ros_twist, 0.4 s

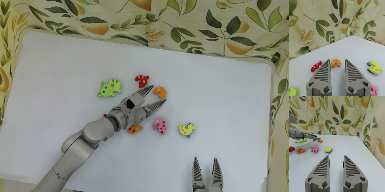R 337 -265 82, 87 4 -49, 5 -100 0, 59. L 570 -72 56, 62 -57 -54, -67 -74 0, 62. Camera 227 -64 1247, 27 3 -96, 11 -99 0

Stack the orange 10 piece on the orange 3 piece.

right_twist: {linear: {x: 0.000, y: 0.000, z: 0.000}, angular: {x: 0.00, y: 0.00, z: 0.00}}
right_gripper: {position: 0.061}
left_twist: {linear: {x: 0.013, y: 0.012, z: -0.001}, angular: {x: 0.00, y: 0.00, z: 0.00}}
left_gripper: {position: 0.064}
